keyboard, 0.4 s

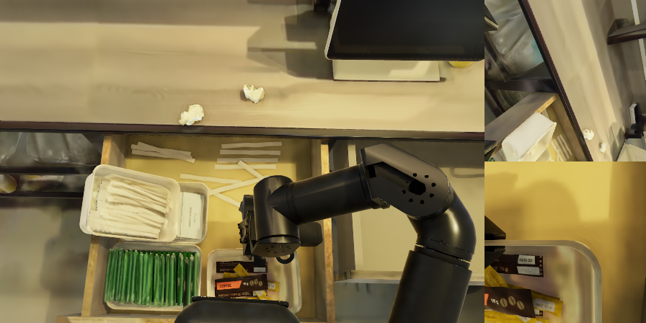R 24 1042 113, -14 98 -15, 4 -14 -99, 4. L -540 706 131, 41 59 70, 86 2 -52, 105. Camera 904, 0 95 31, 100 0 0

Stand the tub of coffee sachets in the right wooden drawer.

R> d1 r58 w4 x4
